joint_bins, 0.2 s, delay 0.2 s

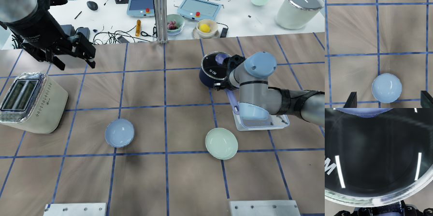R joints 85 -69 118 -160 -89 -4, 606 -286 66, 33 -1 -94, -1 -100 0, 36. L joints -89 -89 -88 -87 88 2, 510 238 373, 8 -3 -100, 0 -100 3, 87. Camera 223 -14 696, 42 4 -91, -2 -100 -5

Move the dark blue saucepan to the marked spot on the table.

128 128 128 128 128 128 0 128 128 128 128 128 128 254
